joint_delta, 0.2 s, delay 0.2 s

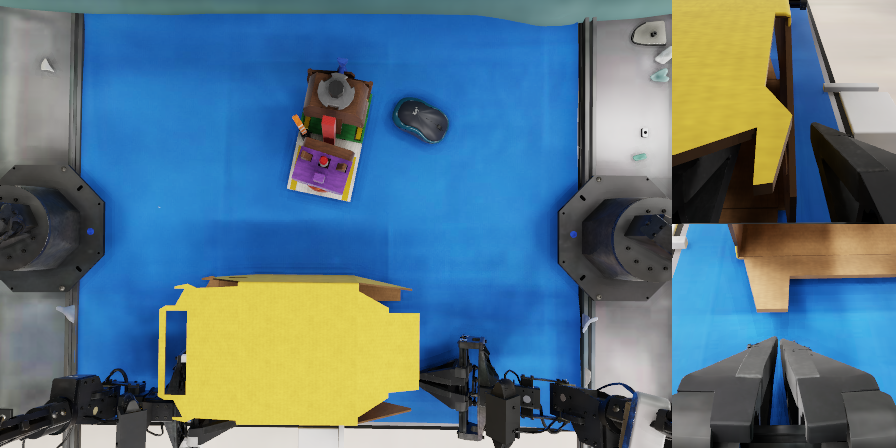R joints 62 27 48 69 -59 -15, -236 -152 21, 0 91 -41, 100 0 0, 0. L joints -65 36 41 -65 -82 10, -265 135 57, -1 -100 -7, -100 1 2, 37. Camera 3 -3 722, 2 0 -100, 2 -100 0

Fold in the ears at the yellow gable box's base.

R500500500500500500501 L498510499498494500499
